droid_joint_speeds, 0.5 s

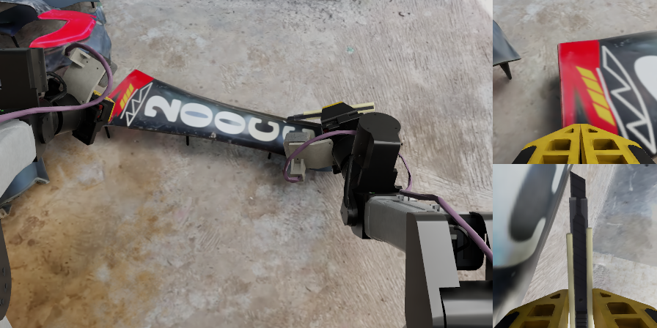R joints 0 101 38 37 -7 -107, 449 -215 83, 89 11 -44, 39 29 87, 15. L joints 3 110 67 -8 30 26, 473 169 82, 58 -47 -67, -59 -81 5, 0. Camera 4 11 856, 42 -9 -91, -4 -100 8

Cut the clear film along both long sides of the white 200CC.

[-0.08, -0.02, -0.04, 0.01, -0.05, -0.02, 1.00, 0.00, 0.00, 0.00, 0.00, 0.00, 0.00, 1.00]
